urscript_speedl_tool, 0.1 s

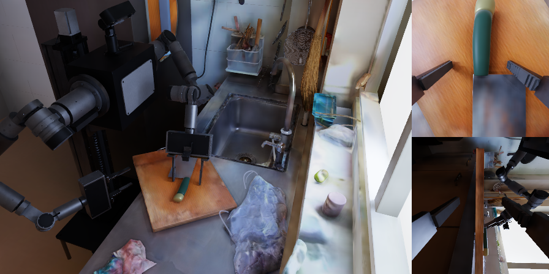R -293 809 913, 72 1 70, 1 -100 1, 70. L -69 789 877, -7 90 -42, -99 0 17, 92. Camera 822, 0 56 83, 100 0 0

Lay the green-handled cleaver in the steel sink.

speedl(in_tool([0.000, 0.000, 0.000, 0.00, 0.00, 0.00]), a=5) # right
rq_move(60) # right
speedl(in_tool([0.000, 0.000, 0.000, 0.00, 0.00, 0.00]), a=5) # left
rq_move(112) # left
